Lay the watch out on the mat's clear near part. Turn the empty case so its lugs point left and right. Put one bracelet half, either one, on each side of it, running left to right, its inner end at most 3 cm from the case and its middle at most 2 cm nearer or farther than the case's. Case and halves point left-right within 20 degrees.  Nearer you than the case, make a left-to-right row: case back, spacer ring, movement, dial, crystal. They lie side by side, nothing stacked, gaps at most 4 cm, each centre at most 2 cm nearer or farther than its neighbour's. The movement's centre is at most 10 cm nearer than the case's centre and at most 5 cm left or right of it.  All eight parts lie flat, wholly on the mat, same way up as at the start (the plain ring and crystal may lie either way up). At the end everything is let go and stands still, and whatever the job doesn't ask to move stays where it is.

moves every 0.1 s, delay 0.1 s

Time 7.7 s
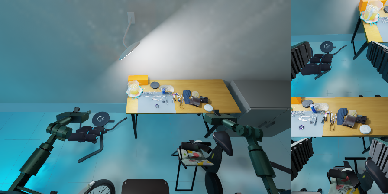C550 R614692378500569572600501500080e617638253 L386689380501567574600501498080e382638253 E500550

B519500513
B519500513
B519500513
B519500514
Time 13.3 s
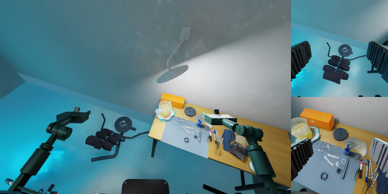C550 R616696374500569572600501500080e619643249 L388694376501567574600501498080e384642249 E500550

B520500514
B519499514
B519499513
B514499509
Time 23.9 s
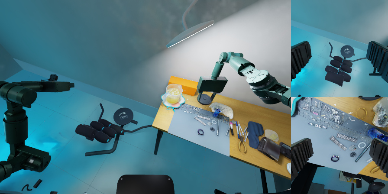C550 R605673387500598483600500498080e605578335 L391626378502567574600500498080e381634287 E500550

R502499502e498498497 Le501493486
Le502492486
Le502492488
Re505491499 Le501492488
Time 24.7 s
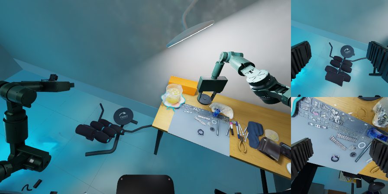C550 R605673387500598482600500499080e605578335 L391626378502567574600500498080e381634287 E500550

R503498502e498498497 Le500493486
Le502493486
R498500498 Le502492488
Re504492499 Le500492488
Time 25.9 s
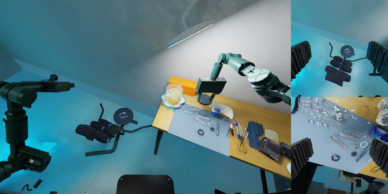C550 R606673387500598483600500498080e606577335 L391626378502567574600500497080e381634287 E500550

Le501493489
R498501499 Le502494489
Re505493499 Le501494488
R503499502e498499497 Le500493487
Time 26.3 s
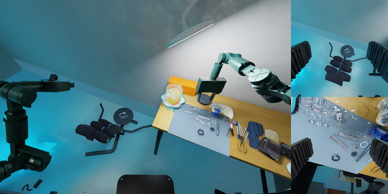C550 R605673387500598483600500498080e606577335 L391626378502567574600500498080e381634287 E500550

Le502493487
R498500499 Le502493488
Re505492499 Le501493487
R502499502e498498497 Le500493487
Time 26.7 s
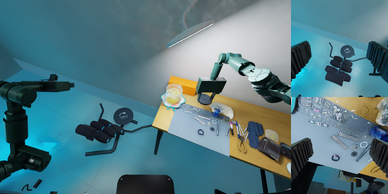C550 R605673387500598483600500498080e606577335 L391626378502567574600500497080e381634287 E500550

Le501493487
R498501499 Le502493486
Re505491499 Le501492486
R503497502e498497497 Le501492486
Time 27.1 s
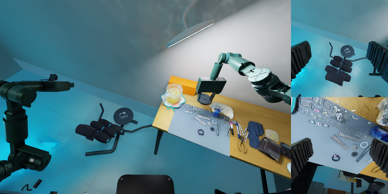C550 R605673387500598483600500498080e606576335 L391626378502567574600500498080e381634287 E500550

Le502492487
R498501498 Le502492487
Re505492499 Le501492486
R503498501e499498497 Le500492487
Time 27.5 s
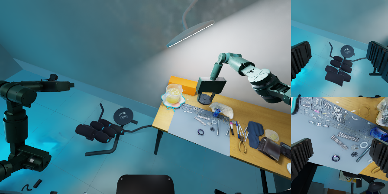C550 R605673387500598483600500498080e606577335 L391626378502567574600500497080e381634287 E500550

Le501493488
R498501499 Le502493488
R499502499e504493499 Le501493487
R503499502e499499497 Le501493487
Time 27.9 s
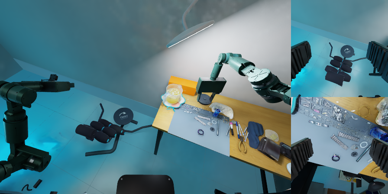C550 R606673388500599483600500498080e606577335 L391626378502567574600500497080e381634287 E500550

Le502493488
R498501499 Le502494487
Re505491499 Le501492486
R503497502e499497497 Le500492487
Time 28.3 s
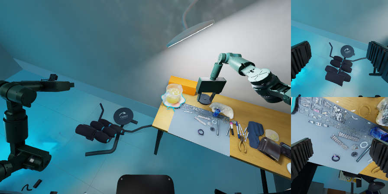C550 R605673387500598483600500498080e606577335 L391626378502567574600500497080e381634287 E500550

Le501492488
R498501498 Le502493487
Re505492499 Le501493486
R503498501e499497497 Le500492488
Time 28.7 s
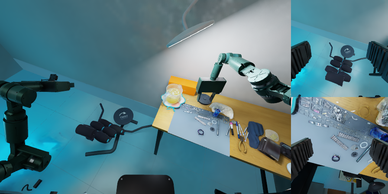C550 R606673387500599483600500498080e606577335 L391626378502567574600500497080e381634287 E500550

Le502493489
R498501499 Le502494488
Re504493499 Le501494488
R502499501e499498497 Le501493488
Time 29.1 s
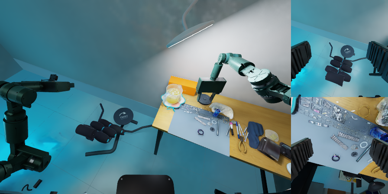C550 R605673387500598483600500498080e606577335 L391626378502567574600500497080e381634287 E500550

Le501493489
Le502493489
Re505492499 Le501493489
R503498502e499498497 Le500493488
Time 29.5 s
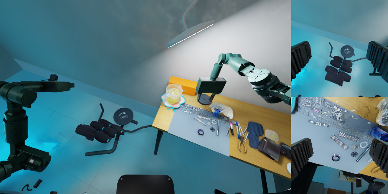C550 R605673387500598483600500498080e606577335 L391626378502567574600500497080e381634287 E500550

Le501493489
R498501499 Le502494488
Re505493499 Le501494488
R503498502e498498497 Le500493487
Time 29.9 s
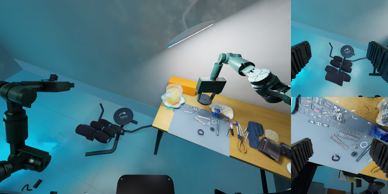C550 R605673387500598483600500498080e606577335 L391626378502567574600500498080e381634287 E500550

Le502493488
R498501499 Le502493488
Re505492499 Le501493488
R502499502e498498497 Le500493486
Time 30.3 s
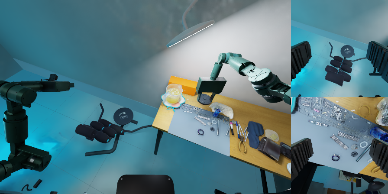C550 R606672388500599483600500498080e606577335 L391626378502567574600500498080e381634287 E500550

Le502492486
R498500498 Le502492487
R500500500e505490499 Le501492486
R503497501 Le500492488
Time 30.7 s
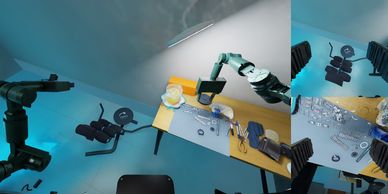C550 R605673387500598482600500498080e606577335 L391626378502567574600500497080e381634287 E500550

Le502493487
R498502498e504493498 Le501493487
R502499501e499498497 Le501493488
Le502493488
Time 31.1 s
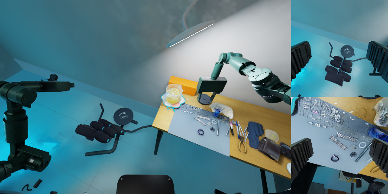C550 R607672388500599483600499497080e606576335 L391626378502567574600500498080e381634287 E500550

Le501493488
Re505492499 Le500493488
R503498502e499498497 Le501493488
Le502493488
